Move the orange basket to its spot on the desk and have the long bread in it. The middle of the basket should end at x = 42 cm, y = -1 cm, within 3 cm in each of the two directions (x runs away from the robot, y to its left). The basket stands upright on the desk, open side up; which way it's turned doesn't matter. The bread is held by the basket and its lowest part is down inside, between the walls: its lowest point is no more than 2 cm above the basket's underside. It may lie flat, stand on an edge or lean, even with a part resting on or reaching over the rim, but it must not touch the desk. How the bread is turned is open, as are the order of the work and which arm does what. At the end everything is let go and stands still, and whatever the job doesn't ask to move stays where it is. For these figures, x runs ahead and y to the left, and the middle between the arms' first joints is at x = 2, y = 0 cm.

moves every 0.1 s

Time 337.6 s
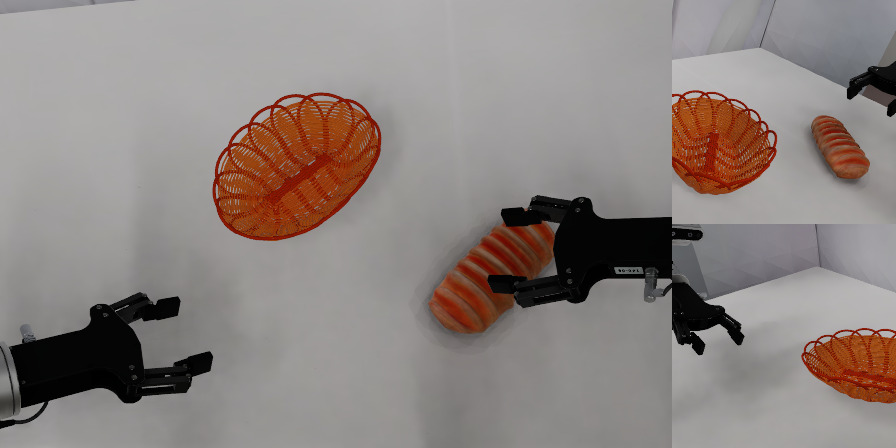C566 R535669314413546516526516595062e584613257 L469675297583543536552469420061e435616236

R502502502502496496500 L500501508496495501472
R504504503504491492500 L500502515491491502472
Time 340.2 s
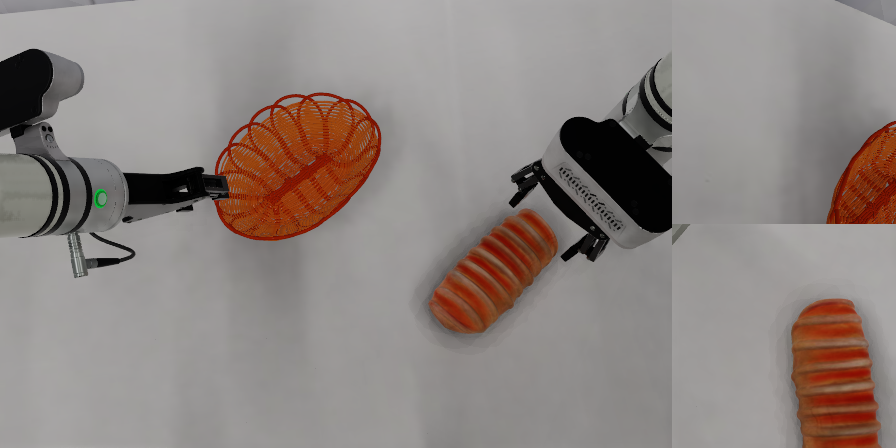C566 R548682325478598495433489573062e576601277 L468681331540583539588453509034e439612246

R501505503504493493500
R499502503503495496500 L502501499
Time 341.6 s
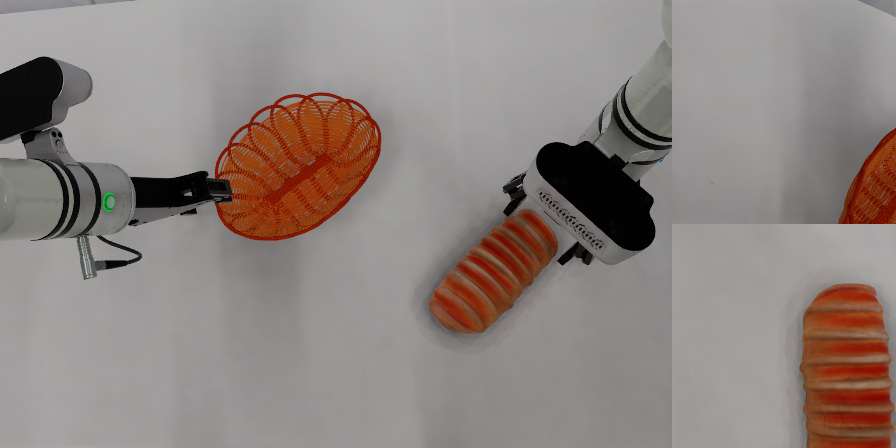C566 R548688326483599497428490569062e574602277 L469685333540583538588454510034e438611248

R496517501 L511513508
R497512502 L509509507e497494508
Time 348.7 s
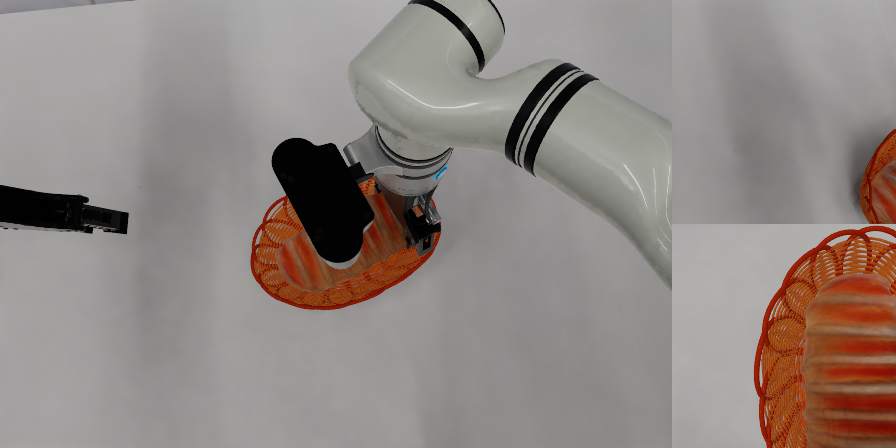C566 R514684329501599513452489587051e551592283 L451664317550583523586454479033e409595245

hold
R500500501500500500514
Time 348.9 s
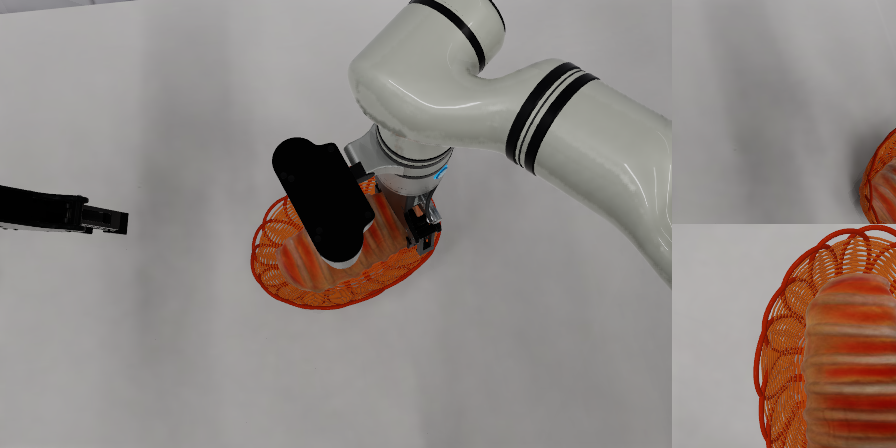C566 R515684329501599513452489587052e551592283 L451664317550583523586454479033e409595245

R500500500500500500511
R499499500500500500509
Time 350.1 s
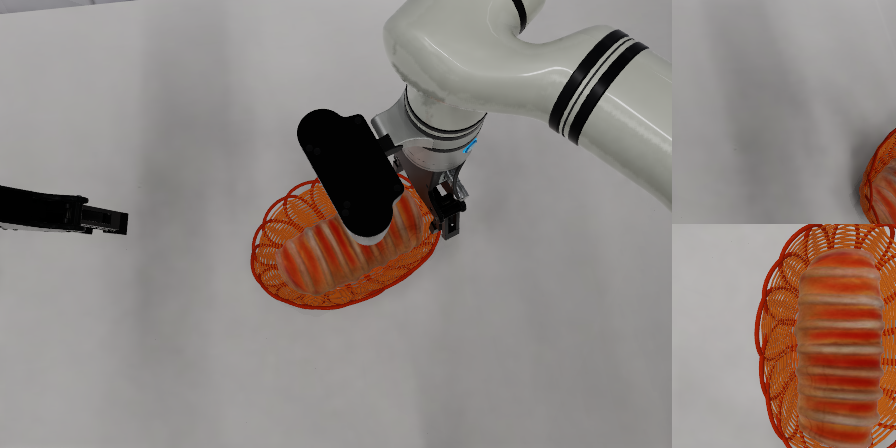C566 R520677332501599513452489587060e558591285 L451664317550583523586454479033e409595245

R527474508
R531471508
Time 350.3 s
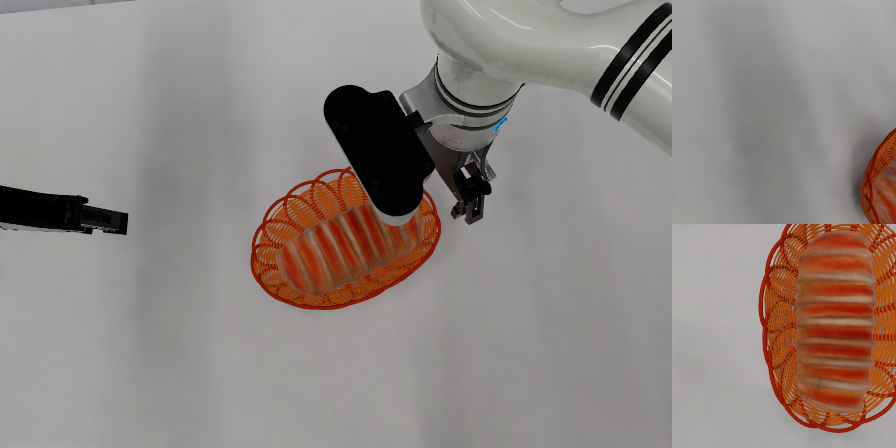C566 R525671333501599513452489587060e563589287 L451664317550583523586454479033e409595245

R532471509e529487507
R530472509e527485507
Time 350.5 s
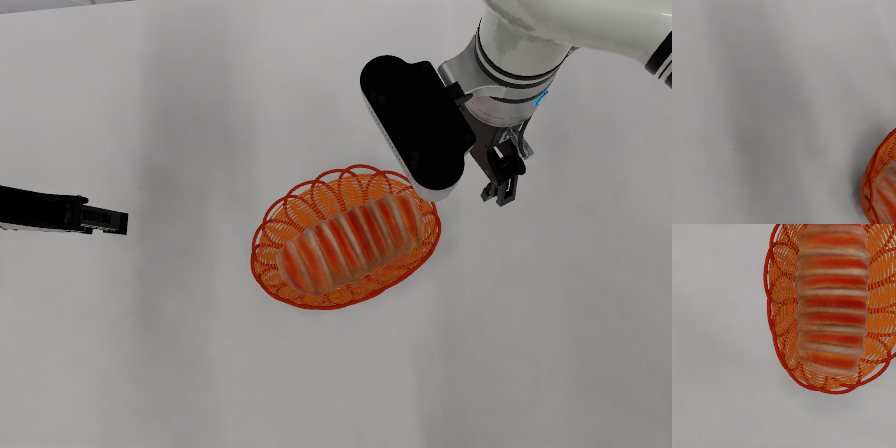C566 R531665335501599513452489587060e568587288 L451664317550583523586454479033e409595245

R519483506
R508495502
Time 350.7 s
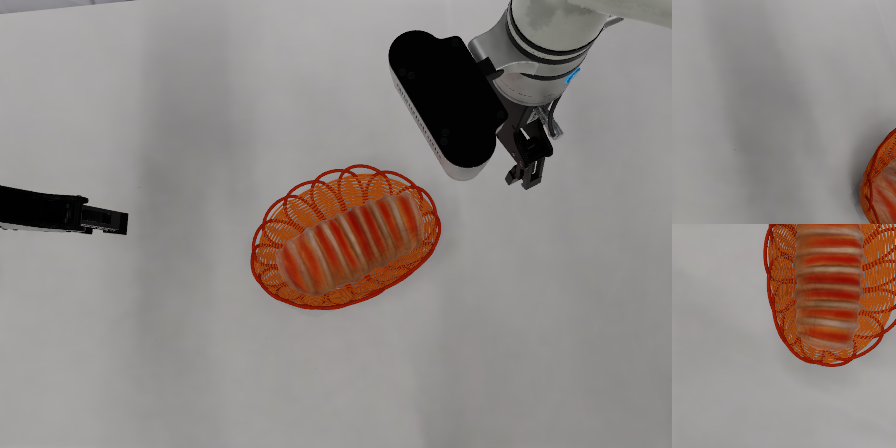C566 R534663336502599513453489587060e571585289 L451664317550583523586454479033e409595245

hold
hold
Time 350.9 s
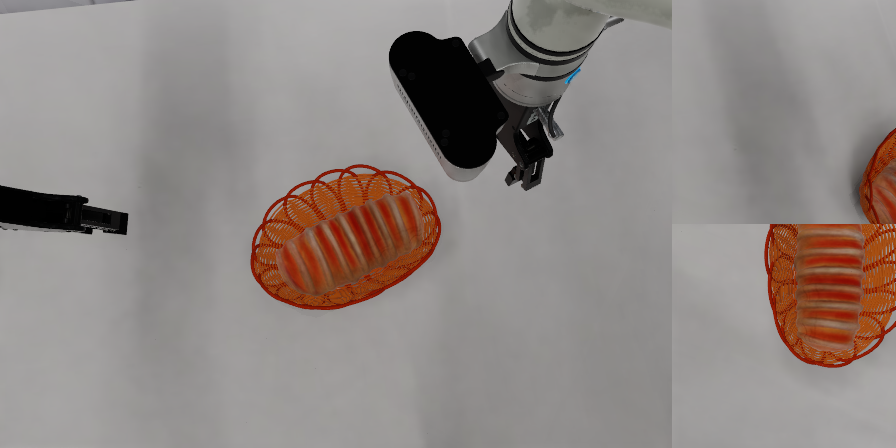C566 R534663336502599513453489587060e571585289 L451664317550583523586454479033e409595245

hold
hold
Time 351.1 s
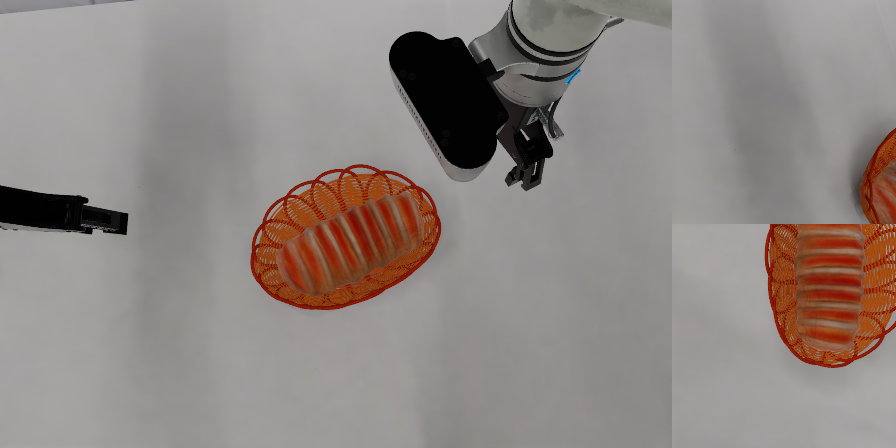C566 R534663336502599513453489587060e571585289 L451664317550583523586454479033e409595245

hold
hold
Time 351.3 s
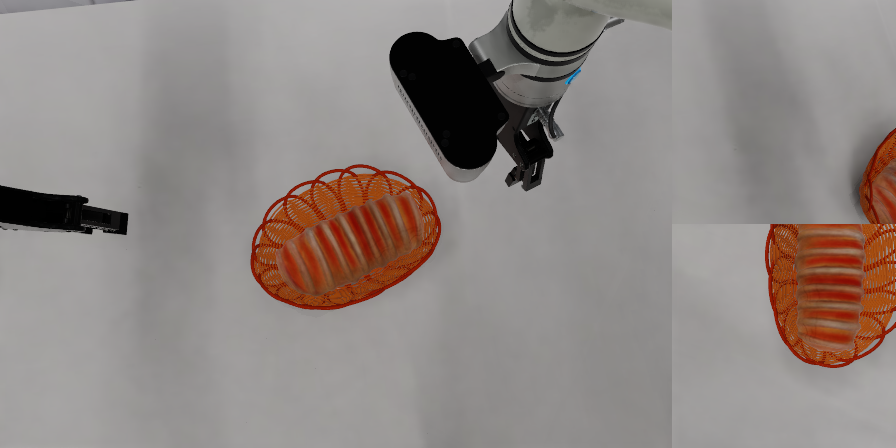C566 R534663336501599513453489587060e571585289 L451664317550583523586454479033e409595245

hold
hold
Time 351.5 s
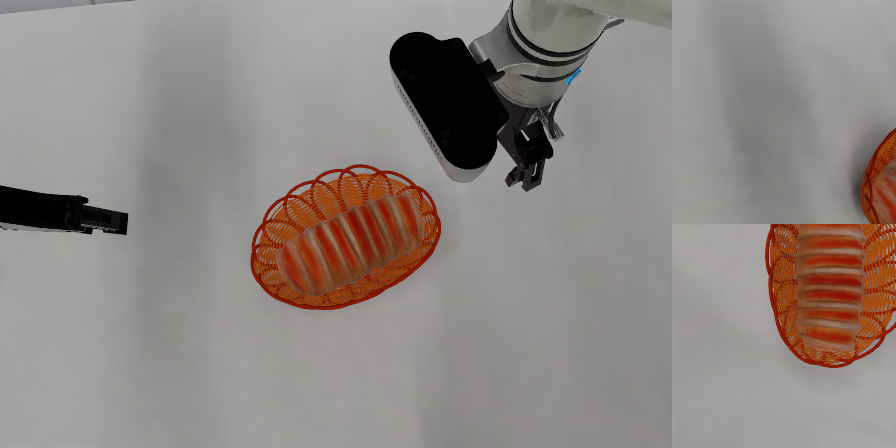C566 R534663336501599513453489587060e571585289 L451664317550583523586454479033e409595245

hold
hold
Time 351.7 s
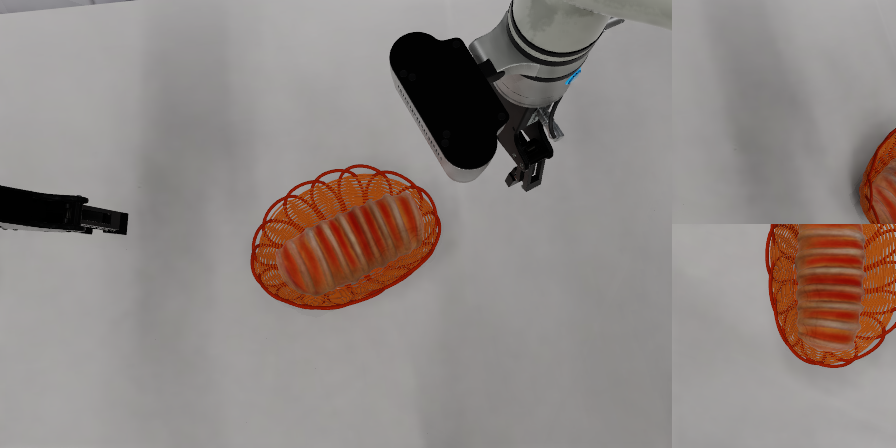C566 R534663336501599513453489587060e571585289 L451664317550583523586454479033e409595245

hold
hold
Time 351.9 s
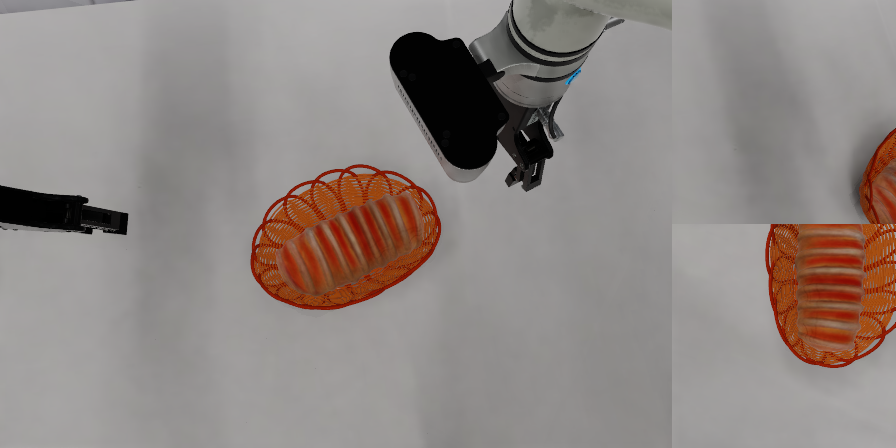C566 R534663336501599513453489587060e571585289 L451664317550583523586454479033e409595245

done
